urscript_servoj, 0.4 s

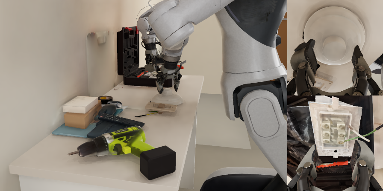R joints 17 -45 -41 -82 -139 -45 -54, 407 -314 79, -16 -3 -99, 31 95 -8, 63. L joints 26 -63 4 -110 33 25 -65, 279 2 53, 13 -22 -97, -87 -50 0, 64. Camera 80 1227 388, 24 -93 -28, -97 -24 -1
servoj([0.2904, -0.7906, -0.7119, -1.4309, -2.4332, -0.7878, -0.9461]) # right
rq_move(121) # right
servoj([0.4528, -1.0920, 0.0621, -1.9231, 0.5687, 0.4343, -1.1428]) # left
rq_move(119) # left

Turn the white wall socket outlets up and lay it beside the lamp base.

servoj([0.2779, -0.7954, -0.7147, -1.4223, -2.4276, -0.7817, -0.9321]) # right
rq_move(120) # right
